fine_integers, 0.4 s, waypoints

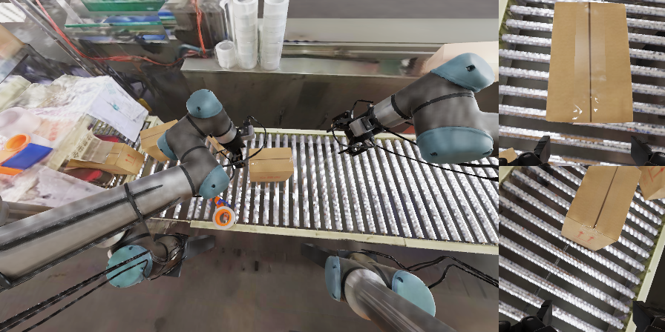R 471 -259 260, 12 27 -95, 86 45 24, 88. L 426 94 188, 3 -26 -97, -99 -11 0, 88. Camera 148 27 740, 39 6 -92, 8 -100 -4
47115,-25883,26041,-15681,-26396,-4645,8760,42582,9376,18797,22019,-19678,2849,8760

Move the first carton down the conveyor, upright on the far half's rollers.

46152,-17656,21077,-18469,-23179,-3275,8760,42597,9387,18807,21974,-19755,2892,8760
